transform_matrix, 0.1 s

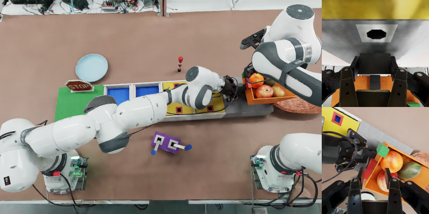R 355 -391 272, 1 -7 -100, 50 -86 6, 40. L 333 -372 117, 3 -76 -65, 100 5 -1, 51. Camera -80 9 1036, 34 2 -94, -1 -100 -2
right matrix: 0.867 0.499 0.009 0.355 0.498 -0.864 -0.067 -0.391 -0.026 0.062 -0.998 0.272; gripper: 0.040
left matrix: -0.036 0.999 0.033 0.333 0.647 0.048 -0.761 -0.372 -0.762 -0.006 -0.648 0.117; gripper: 0.051

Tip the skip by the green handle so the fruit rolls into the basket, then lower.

right matrix: 0.702 0.711 -0.045 0.366 0.704 -0.702 -0.108 -0.393 -0.108 0.044 -0.993 0.267
left matrix: -0.030 0.999 0.030 0.330 0.643 0.042 -0.765 -0.373 -0.765 -0.004 -0.643 0.119; gripper: 0.010
